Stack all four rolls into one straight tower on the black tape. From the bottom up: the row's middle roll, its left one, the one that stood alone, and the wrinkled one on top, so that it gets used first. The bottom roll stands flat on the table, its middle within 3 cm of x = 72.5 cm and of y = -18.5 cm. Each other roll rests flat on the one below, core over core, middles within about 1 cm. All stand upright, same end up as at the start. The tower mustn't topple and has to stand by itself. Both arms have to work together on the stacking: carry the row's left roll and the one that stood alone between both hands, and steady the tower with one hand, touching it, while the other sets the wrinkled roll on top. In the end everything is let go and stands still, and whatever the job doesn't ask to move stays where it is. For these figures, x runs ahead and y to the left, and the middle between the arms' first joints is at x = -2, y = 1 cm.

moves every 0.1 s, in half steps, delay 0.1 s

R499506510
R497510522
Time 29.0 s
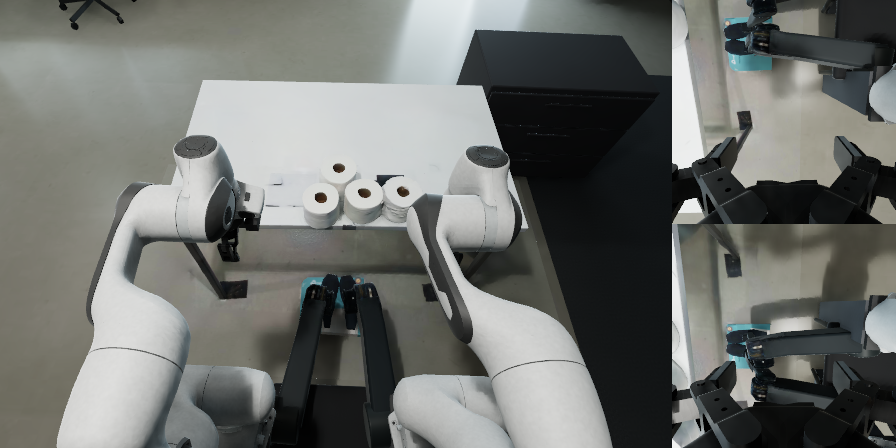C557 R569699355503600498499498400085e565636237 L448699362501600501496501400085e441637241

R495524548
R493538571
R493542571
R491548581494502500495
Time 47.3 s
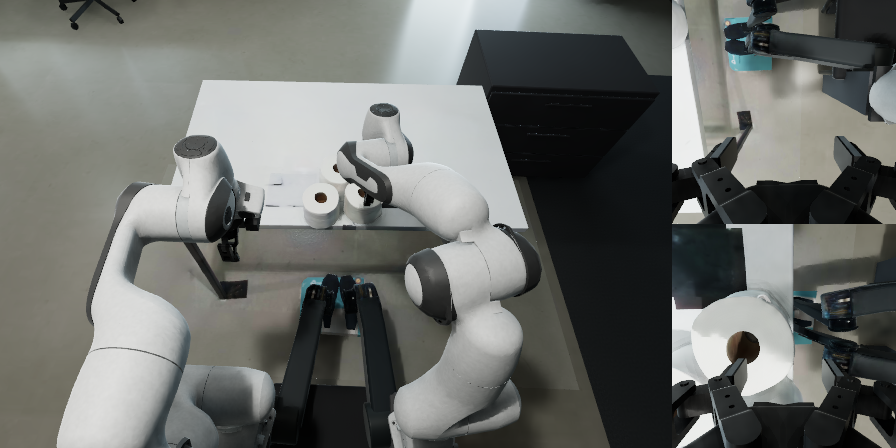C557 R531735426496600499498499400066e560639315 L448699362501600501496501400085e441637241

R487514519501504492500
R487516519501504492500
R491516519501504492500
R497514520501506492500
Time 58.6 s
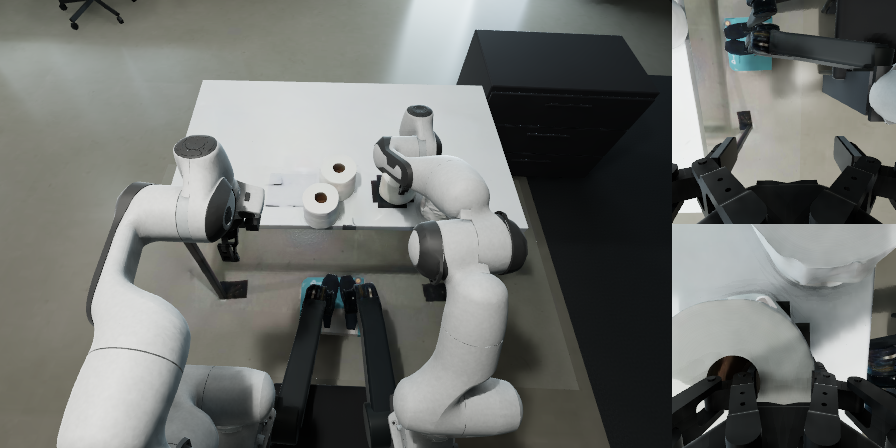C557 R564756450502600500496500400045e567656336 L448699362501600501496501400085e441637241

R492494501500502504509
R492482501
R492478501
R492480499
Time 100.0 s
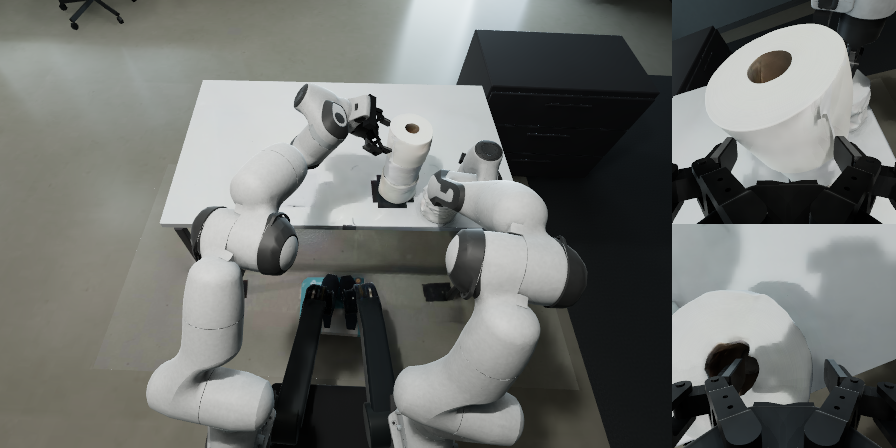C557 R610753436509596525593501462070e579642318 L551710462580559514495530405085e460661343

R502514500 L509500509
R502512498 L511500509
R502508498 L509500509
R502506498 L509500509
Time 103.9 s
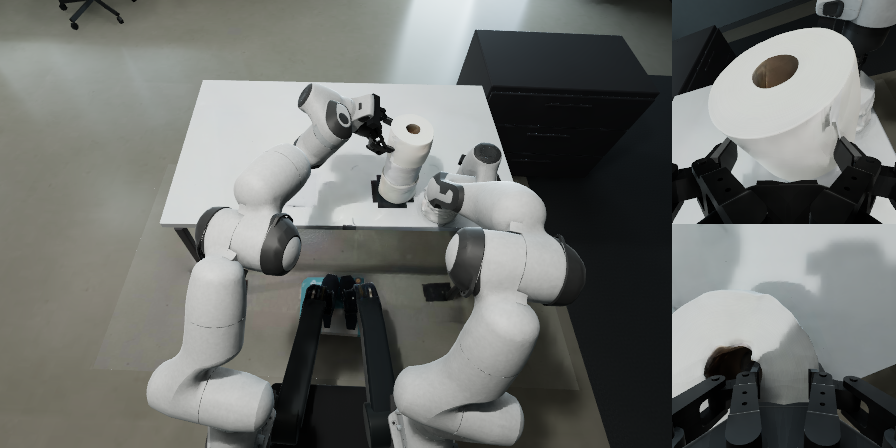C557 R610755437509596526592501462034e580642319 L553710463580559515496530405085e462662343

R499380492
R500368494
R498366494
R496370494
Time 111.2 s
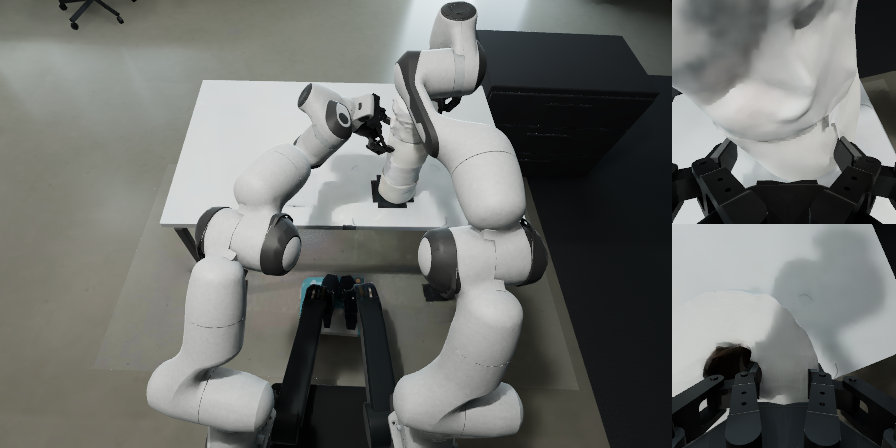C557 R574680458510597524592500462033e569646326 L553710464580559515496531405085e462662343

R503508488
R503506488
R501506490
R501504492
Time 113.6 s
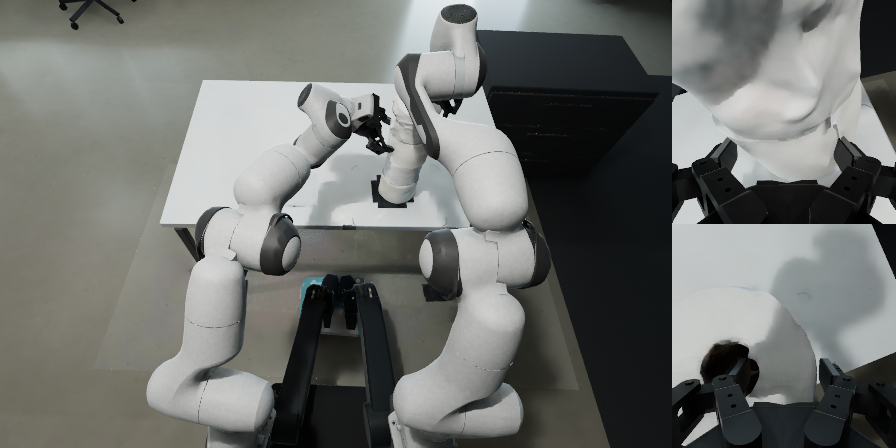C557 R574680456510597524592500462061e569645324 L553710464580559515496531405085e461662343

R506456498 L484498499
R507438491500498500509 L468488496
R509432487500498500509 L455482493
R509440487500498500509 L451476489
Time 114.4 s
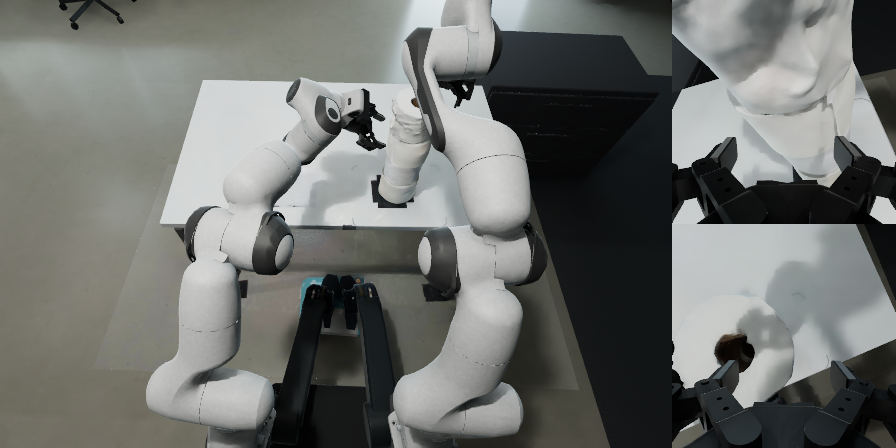C557 R576664452510597523592500460081e569647326 L544706464579560517498530405085e458658341

R506478494 L470480478
R504492500 L485490483502506496500
R504500502 L495496486502506496500
R504502502 L497496488502504496500
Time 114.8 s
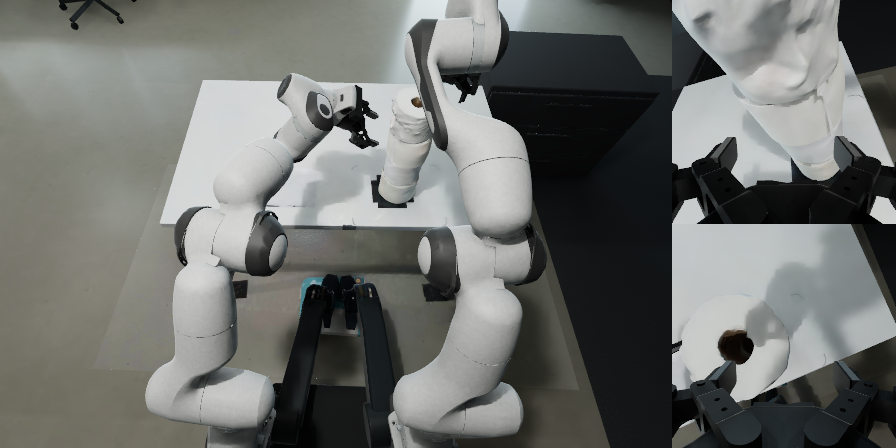C557 R576660451510597524592500460085e569647327 L540703462578560517497530405085e455655339

L497494490502504496500
L495492492502504496500
L496492494502504494500
L496492494
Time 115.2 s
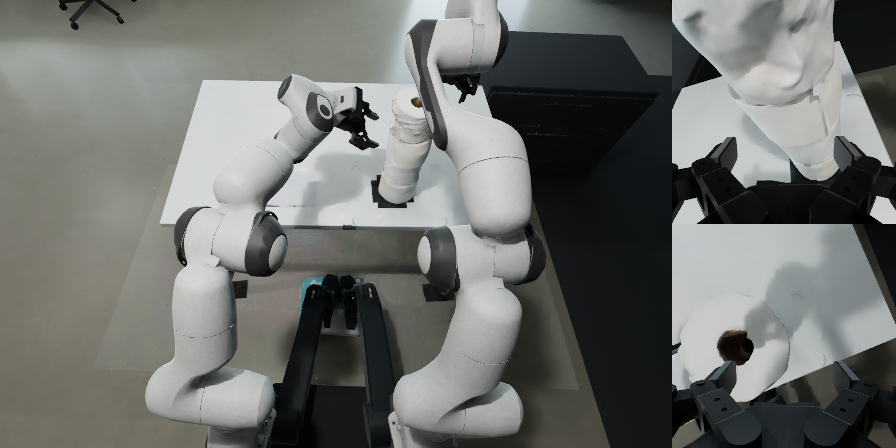C557 R576661451510597523592500462085e569647327 L540703462578560516496530405085e455654338

L498496496
hold
hold
hold
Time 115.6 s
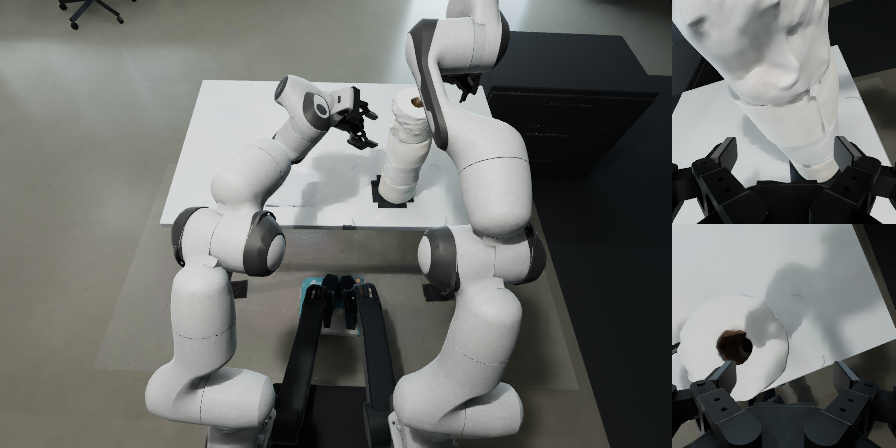C557 R577660451510597524593500462085e569647327 L539703461580559515496531405085e455654338

hold
hold
hold
hold
hold
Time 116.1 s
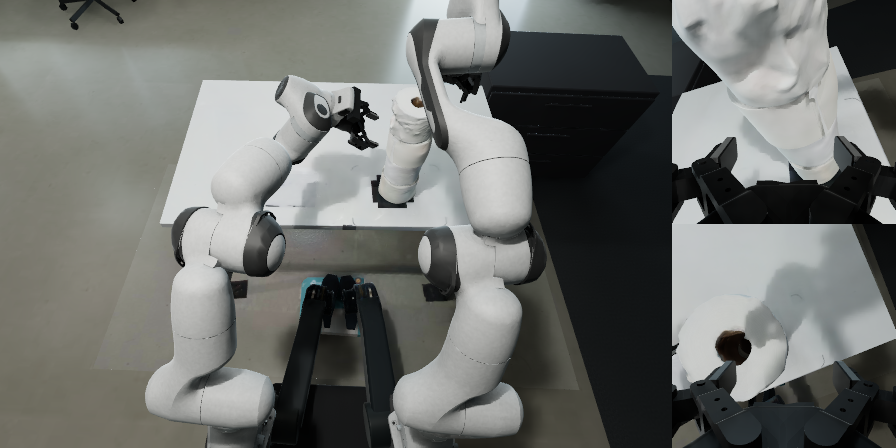C557 R577661451510597524593500462085e569647327 L540702461580558515496531405085e455654338

hold
hold
hold
hold
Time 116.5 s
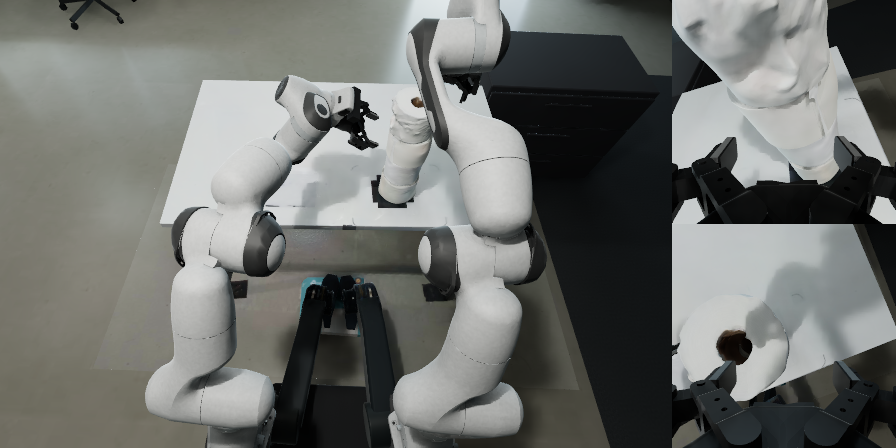C557 R577661451509597524593500462085e569647327 L540702461580558515496531405085e455654338

hold
hold
hold
hold
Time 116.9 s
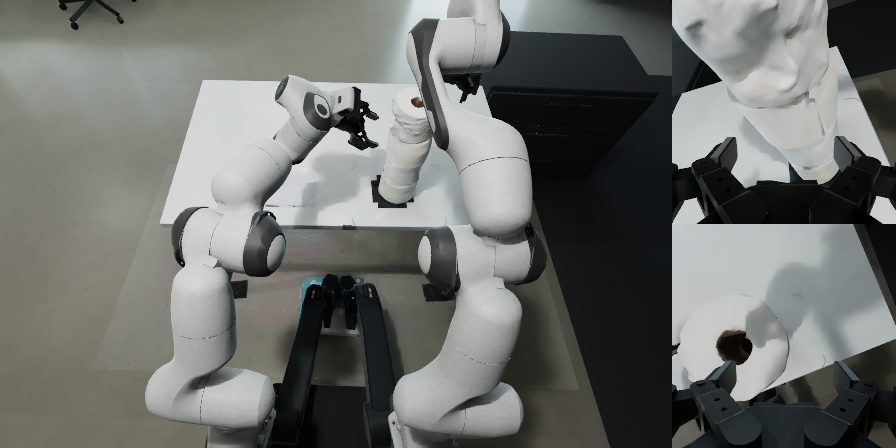C557 R577661451509597524593500462085e569647327 L540702461580558515496531405085e455654338

hold
hold
hold
hold
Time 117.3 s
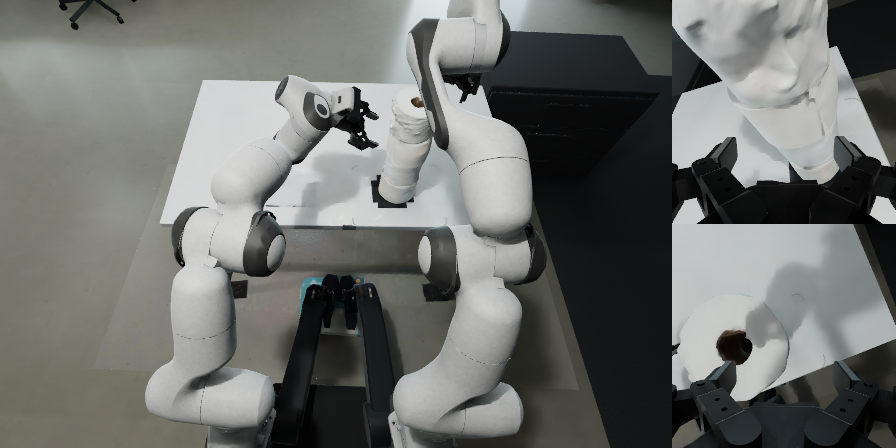C557 R577661451509597524593500462085e569647327 L540702461580558515496531405085e455654338

done
